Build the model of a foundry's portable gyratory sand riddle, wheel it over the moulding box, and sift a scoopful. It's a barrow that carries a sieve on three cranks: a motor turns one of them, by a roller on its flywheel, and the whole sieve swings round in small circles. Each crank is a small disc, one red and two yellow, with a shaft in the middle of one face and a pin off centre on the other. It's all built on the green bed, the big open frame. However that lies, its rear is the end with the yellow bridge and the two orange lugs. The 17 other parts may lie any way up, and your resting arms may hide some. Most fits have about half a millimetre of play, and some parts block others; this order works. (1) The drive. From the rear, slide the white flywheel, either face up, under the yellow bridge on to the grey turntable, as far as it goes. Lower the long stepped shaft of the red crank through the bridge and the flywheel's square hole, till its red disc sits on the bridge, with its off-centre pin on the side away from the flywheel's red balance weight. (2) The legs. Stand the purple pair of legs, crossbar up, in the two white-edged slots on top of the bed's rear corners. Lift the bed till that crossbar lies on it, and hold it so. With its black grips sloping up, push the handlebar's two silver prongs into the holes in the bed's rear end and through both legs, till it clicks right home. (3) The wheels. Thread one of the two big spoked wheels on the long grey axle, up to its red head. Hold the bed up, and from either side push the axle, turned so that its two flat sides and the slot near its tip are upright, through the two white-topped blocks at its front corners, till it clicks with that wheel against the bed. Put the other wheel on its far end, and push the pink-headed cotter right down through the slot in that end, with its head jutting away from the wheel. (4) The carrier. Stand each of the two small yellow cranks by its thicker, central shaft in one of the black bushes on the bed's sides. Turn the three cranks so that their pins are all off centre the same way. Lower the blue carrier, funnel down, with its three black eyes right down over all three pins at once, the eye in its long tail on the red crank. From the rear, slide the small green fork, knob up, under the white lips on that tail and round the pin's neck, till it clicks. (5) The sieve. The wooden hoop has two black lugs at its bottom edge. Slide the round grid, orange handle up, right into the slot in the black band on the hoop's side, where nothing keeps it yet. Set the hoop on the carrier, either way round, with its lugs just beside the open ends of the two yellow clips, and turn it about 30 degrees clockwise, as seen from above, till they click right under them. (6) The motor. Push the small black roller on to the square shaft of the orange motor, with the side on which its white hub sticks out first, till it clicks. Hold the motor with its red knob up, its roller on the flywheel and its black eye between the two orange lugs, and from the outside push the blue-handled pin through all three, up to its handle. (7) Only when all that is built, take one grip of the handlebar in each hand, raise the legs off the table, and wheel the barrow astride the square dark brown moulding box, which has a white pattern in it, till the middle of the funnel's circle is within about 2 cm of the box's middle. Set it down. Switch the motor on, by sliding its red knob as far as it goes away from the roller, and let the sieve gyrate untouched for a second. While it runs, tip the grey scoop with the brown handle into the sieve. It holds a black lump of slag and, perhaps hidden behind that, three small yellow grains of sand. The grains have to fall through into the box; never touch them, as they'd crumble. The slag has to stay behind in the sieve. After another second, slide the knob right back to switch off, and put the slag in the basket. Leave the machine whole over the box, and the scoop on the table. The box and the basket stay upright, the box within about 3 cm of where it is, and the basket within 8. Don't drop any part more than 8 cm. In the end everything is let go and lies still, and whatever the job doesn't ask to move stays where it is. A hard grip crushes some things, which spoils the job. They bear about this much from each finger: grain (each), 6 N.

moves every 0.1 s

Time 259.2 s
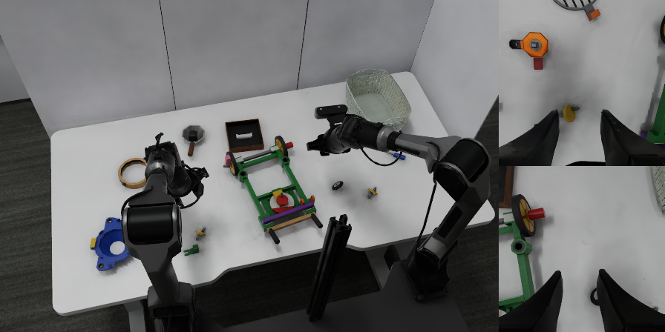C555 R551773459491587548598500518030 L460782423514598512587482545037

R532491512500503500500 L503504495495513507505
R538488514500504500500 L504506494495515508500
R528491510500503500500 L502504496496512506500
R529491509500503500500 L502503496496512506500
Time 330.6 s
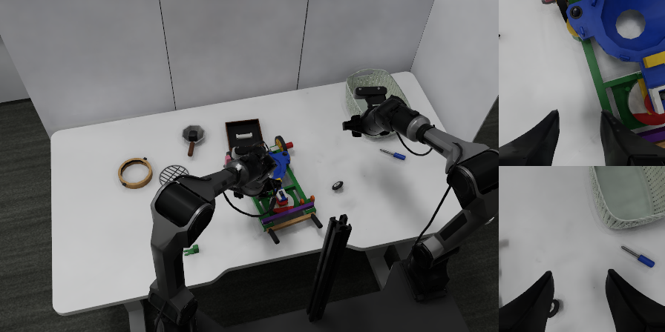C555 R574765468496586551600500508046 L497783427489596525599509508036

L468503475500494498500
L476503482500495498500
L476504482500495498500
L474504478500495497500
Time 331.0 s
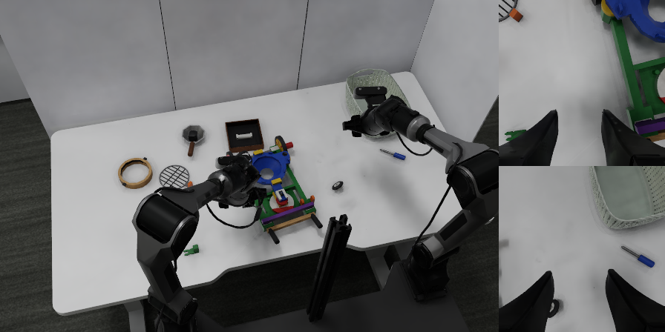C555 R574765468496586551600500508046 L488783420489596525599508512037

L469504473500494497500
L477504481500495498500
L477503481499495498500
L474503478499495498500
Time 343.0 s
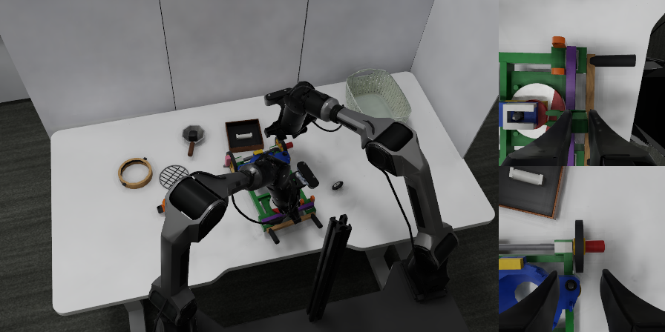C555 R524783474492597524592499538036 L526790420525596511539500408013

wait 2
R498510503
R497517506500501501500
R497519506
R497523507
R497523507
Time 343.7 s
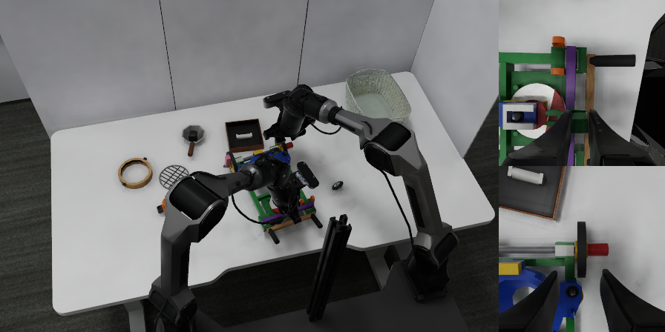C555 R523786475491597524592499539036 L526790420525596511539500408013

R497521507
R498517507
R499515507
R499515507
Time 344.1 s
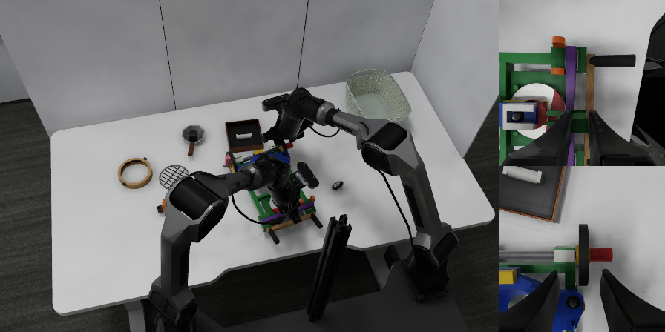C555 R522790476491597523592499539036 L526790420525596511539500408013

R499516507
R499516506
R500514506
R500511505501501500464
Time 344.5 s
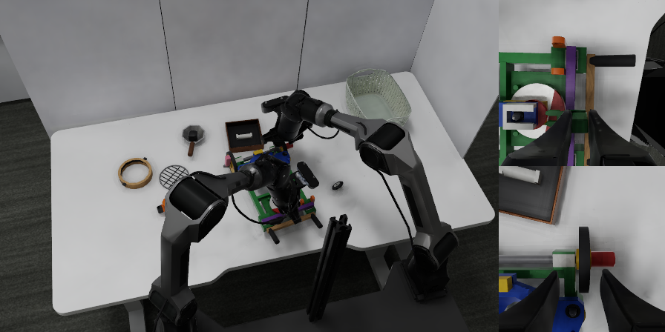C555 R522792476491597523592500539028 L526790420525596511539500408013

R500509504501501500464
R500508504500501500480
R500508504500501500491
R500508504500501500491
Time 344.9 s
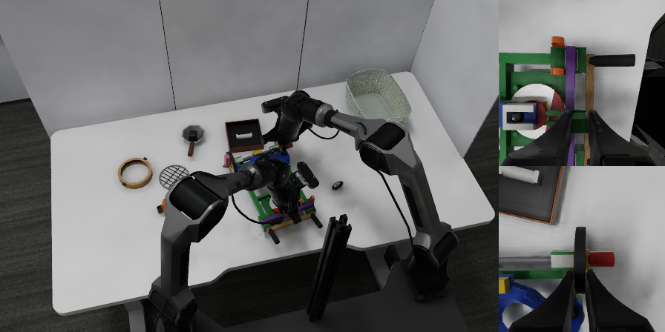C555 R522792476491597524592500538009 L526790420525596511539500408013

R500508503500501500491
R500507503
R500506503
R500506503
R500506503
R500506503
R500506503
R500506503
R500506503
R500506503 L499500503499501500490
R500506503 L498499506
R500506503 L497499508499502500490
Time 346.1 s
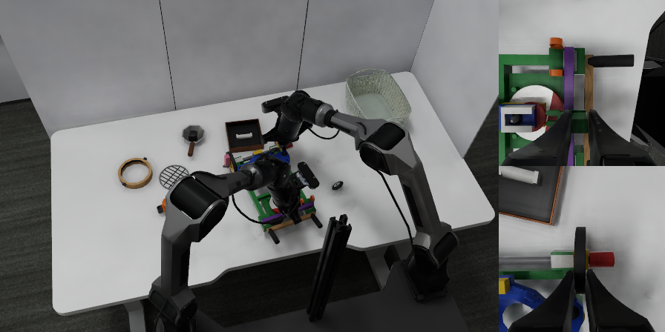C555 R522792476491597524593500538009 L526790420526596511538500407013

R500506503 L498498506
R500506503 L498499504
R500506503 L498499502
R500506503 L499499502
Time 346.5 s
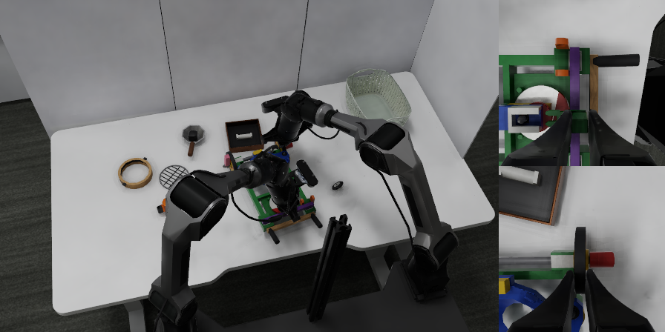C555 R522792476491597524593500538009 L526790421526596510537500407013

R500506503 L499499502
R500506503 L499498502
R500506503 L499498501
R500506503
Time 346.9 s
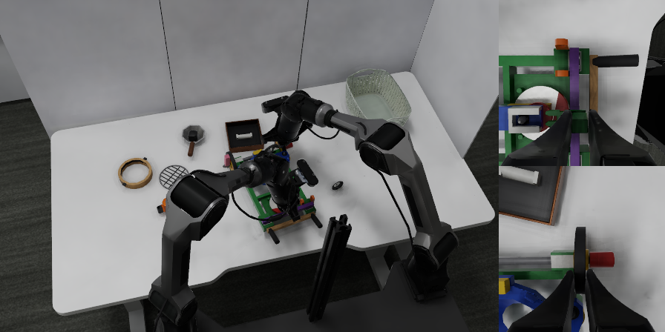C555 R522792477491597524593500538009 L526790421526596510537499407013

R500506503
R500506503
R500506503
R500506503 L500500501499500500490
R500506503 L499500502
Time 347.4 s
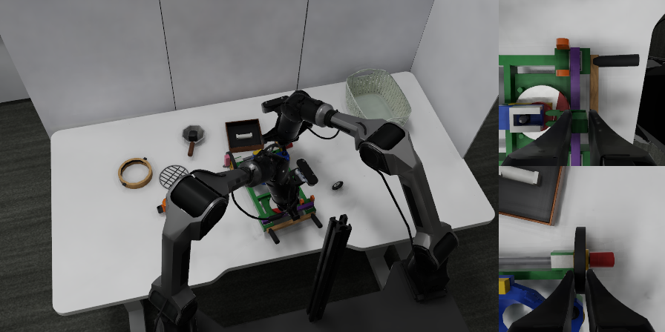C555 R522792477491597524593500538009 L526790421526596509537499407013

R500506503 L499500502
R500506503 L499500502499500500490
R500506502 L499500502
R500506502 L499501502
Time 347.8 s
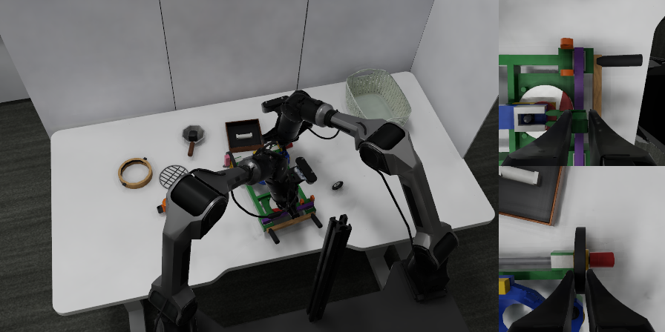C555 R522792477490597524593500538009 L525789422526596509537498407013

R500506502 L499501502
R500506502 L499501502
R500506502
R500506502
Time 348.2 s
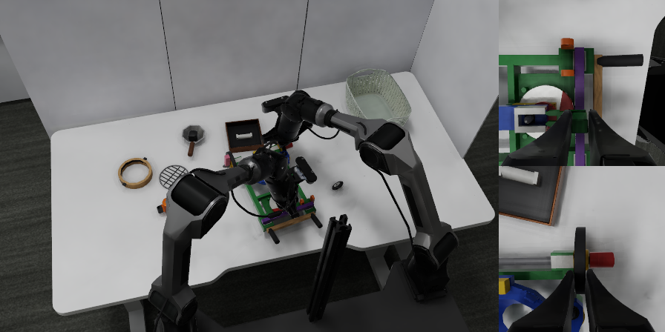C555 R522792477490597524593500538009 L525790423526596508537498407013

R500506502
R500506502
R500506502
R500506502
R500506502 L499500502
R500506502 L499500503
R500506502 L498500504
R500506502 L498500505
R500506502 L499500503
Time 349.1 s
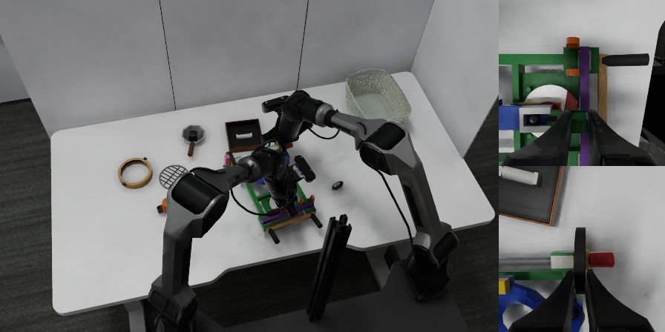C555 R522792477490597524593500538009 L524790424526596508537498407013

R500506502 L500499502
R500506502
R500506502
R500506502
R500506502
R500506502
R500506502
R500506502 L500502502503500501490
R500506502 L499503505505499501490
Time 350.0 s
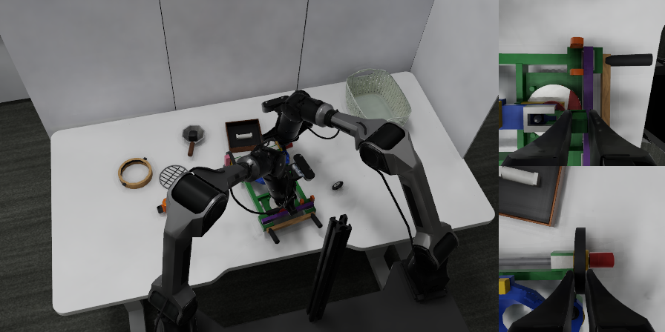C555 R522792477490597524593500538009 L524790425526596509537498407013

R500506502 L498503508505499501490
R500506502 L497503509504499500490
R500506502 L496502509503500500490
R500506502 L496502511
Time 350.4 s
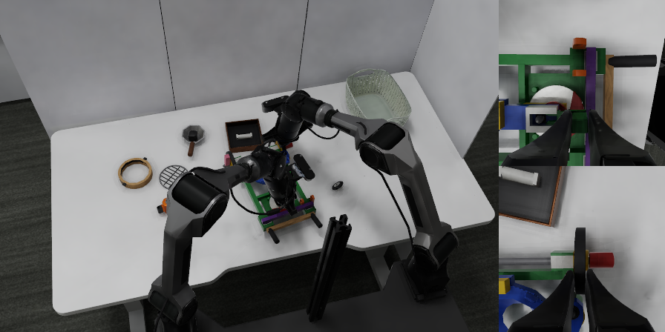C555 R522792477490597524593500538009 L524790425525596510538500407013

R500506502 L495501513503500500490
R500506502 L496501512
R500506501 L496501512
R500506501 L496501512
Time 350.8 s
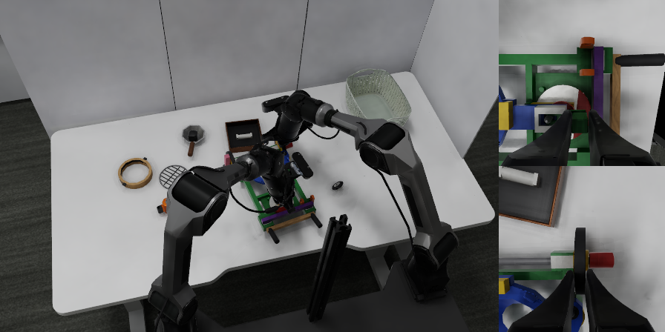C555 R522792477490597524593500538009 L523790427525596511537500407013

R500506501 L496501512
R500506501 L496501511
R500506501 L497501509
R500506501 L498501507
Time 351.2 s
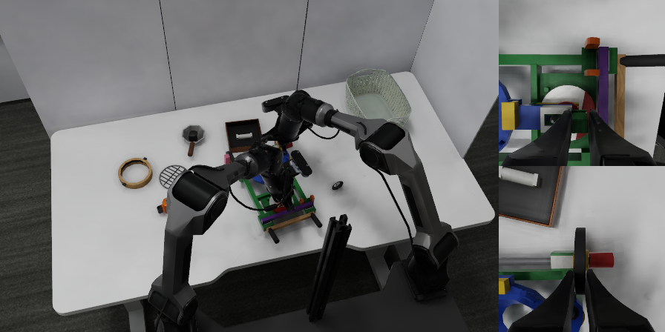C555 R522792477490597524593500538009 L523790429525596511537500407013

R500506501 L498501506
R500506501 L498501506
R500506501 L498501506
R500506501 L499501505
R500506500 L499501505
R500506500 L499501504
R501506500 L499500503
R501506499 L500500503
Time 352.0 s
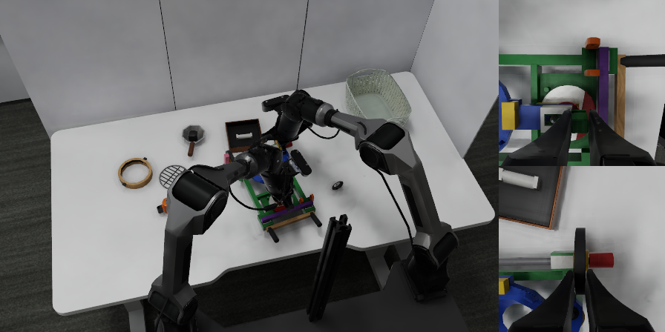C555 R522792478490596525593500537009 L522790429526596511538501407013

R501506499 L500501503
R501506498 L500500502
R501506498
R501506498
R501506498
R501506498499500499520 L500500499501500500514
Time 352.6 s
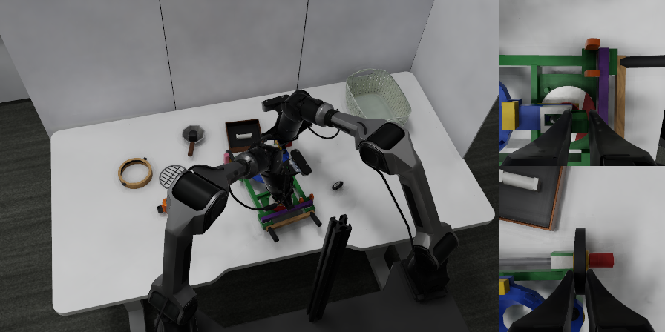C555 R522792478489596525593501537012 L523790430526596512538501407014

R501506498499500499520 L501500497501500500513
R502500496499500498514 L500495496500500501509
R502486495 L498489490
R503468493 L495477487
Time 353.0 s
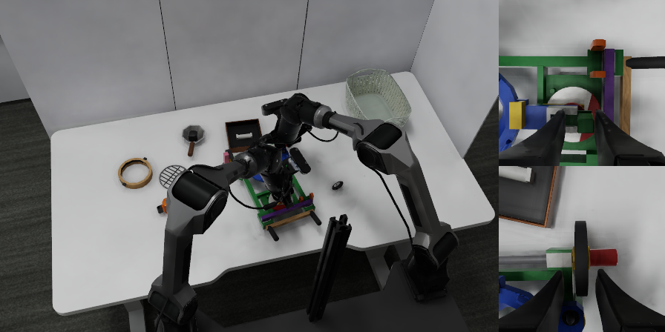C555 R522796477491597523593500537028 L522790432525596515538504408025

R505456491 L492464485
R503459493 L494470486
R500468496 L497481487
R499478498 L500492487497501501500
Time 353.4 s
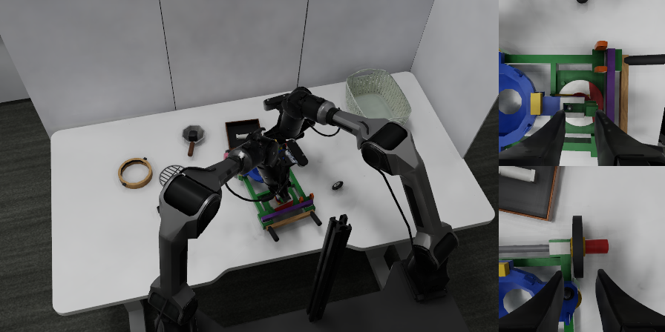C555 R524789476492597522593499537028 L520782432525595516539505408025

R499483498 L500496486496501501500
R499483498 L501496486496501501500
R499485499 L501496486496501501500
R499490500 L502496488497501500500
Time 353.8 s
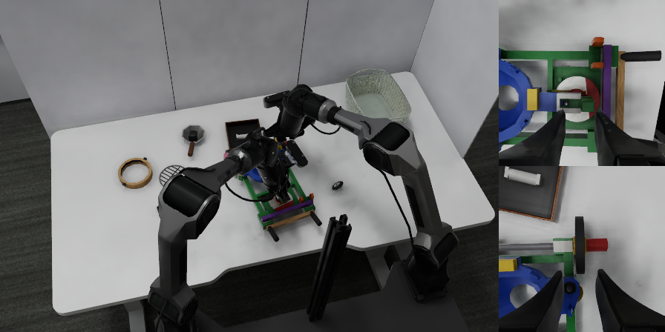C555 R523786475491597523593499537028 L519781430525596514538504408025

R500496500 L502498492
L502499495
L501501496
L501501497
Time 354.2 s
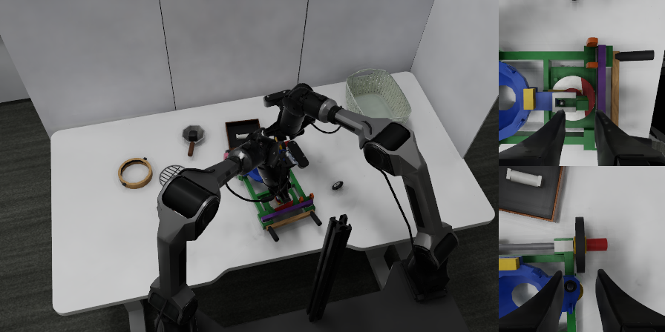C555 R523785475491597524593499537028 L520781429525596513538503407025

L500501498
hold
hold
hold
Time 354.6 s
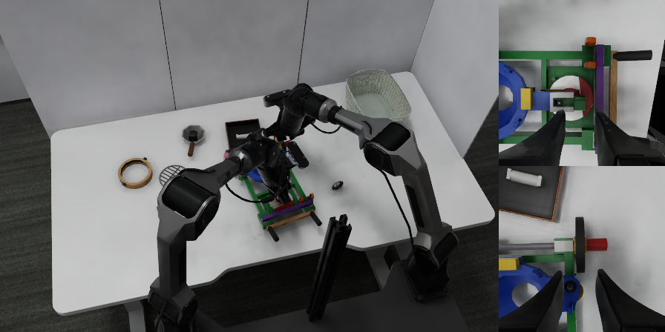C555 R523785475491597524593499537028 L520781429525596513538503407025

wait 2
R513495499501501501500 L485502504500501502500
R526490498502503501500 L471504507499503504500
R535486499503504502500 L460506509499504506500
R526490503503504502500 L469505507499503505500
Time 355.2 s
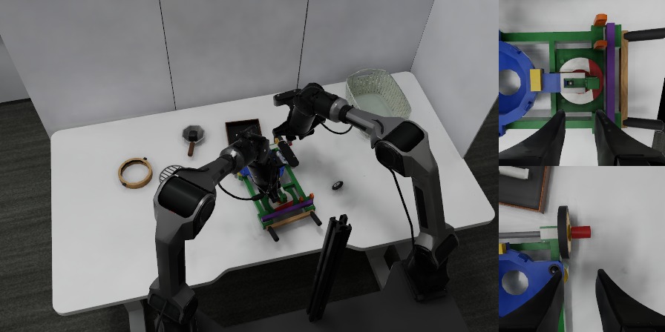C555 R531781473491596525594499534028 L512782430522597511536503407025

R527491504504504502500 L469505507499503505500
R530491502504504502500 L464505508499504506500
R535488500504504502500 L457506509499505507500
R526491503503504502500 L467504508499504506500
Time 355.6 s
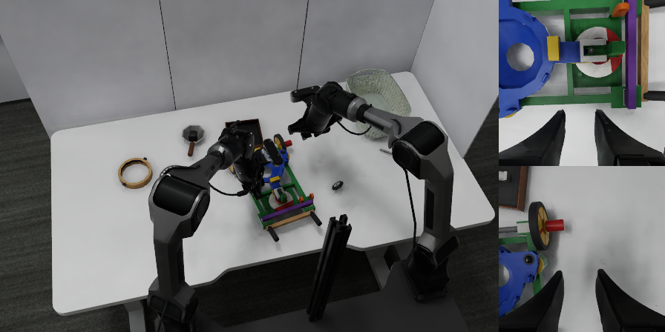C555 R541777473491595529595500530028 L501783433518598509533503406025

R527491503503504502500 L466505507499505506506
R530490502503504502500 L463505508499505506506
R536488501504504502500 L457507510499506507500
R526491502503503502500 L466506508499504506500
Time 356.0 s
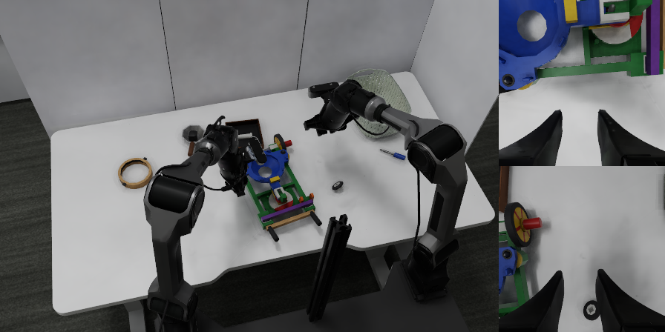C555 R549773473491595531597500526028 L492784435514599508529503404030

R526491502503503502500 L466507507499504507500
R530491501503503502500 L462508508498505507500
R535489500504504502500 L456509510498505508500
R525492501503503502500 L466507508499504506500
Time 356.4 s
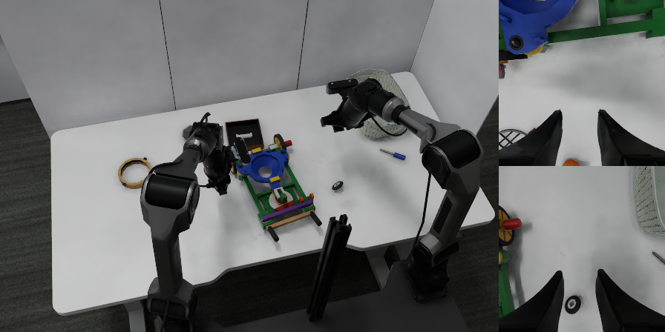C555 R561768472492593536598500522028 L479786437508600506525504403030

R524491500502503502500 L466506509499504506500
R528490500502504503500 L462507510499505507500
R534489499503505503500 L457508511498506508500
R524493499502503503500 L466506509499504506500
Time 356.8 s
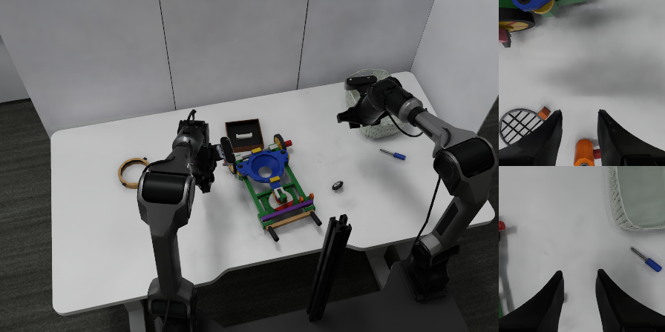C555 R571764472493592539598500517028 L468788440503600505521504402030

R524492500502503503500 L465506509498504506506
R528491500503503503500 L461506510498505507506
R534488499503504503500 L456507511498506508500
R524492500503503502500 L465506508498504506500
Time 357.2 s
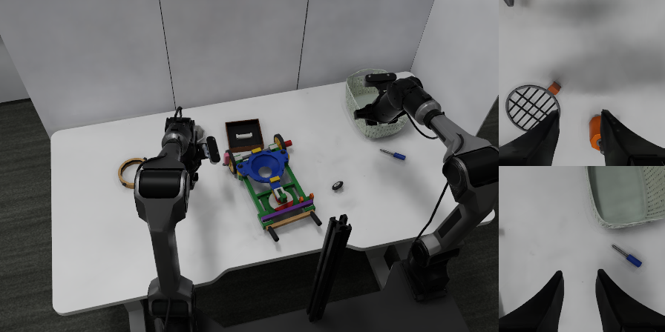C555 R581760471493591542599501514028 L456789442498600503517503402035

R510497501502502502500 L465506508498504506500
R502501501 L461506509498505507500
R499502501 L455507510498506508500
R498502502 L465506507498504506500
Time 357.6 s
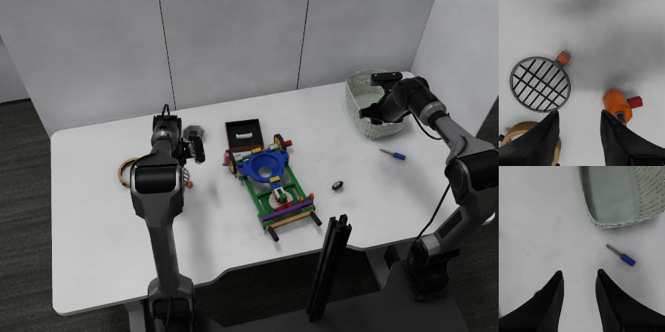C555 R583759471493590542599502513028 L445791445492600502513503401035

R498502502 L464506507498504506500
R499502502 L461506509498504507500
R500501501 L458506510498505507500
R500501501 L465505507498504506500
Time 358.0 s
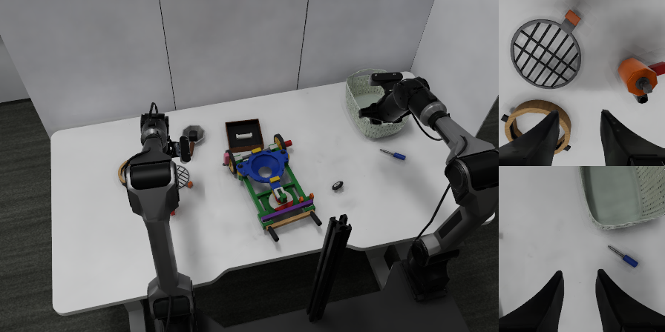C555 R583760471492590543599503512028 L435793448487599501510503400035

L469505505498504506500
L472505505498504505500
L474504505498503505500
L477504505498503504500
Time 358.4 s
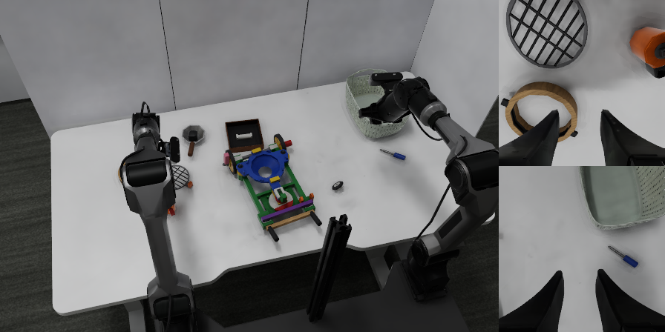C555 R583760471492590543599503512028 L427794449484599501506502400035

L480503503498502504500
L483503502498502503500
L484503502499502503500
L485503502499502503500
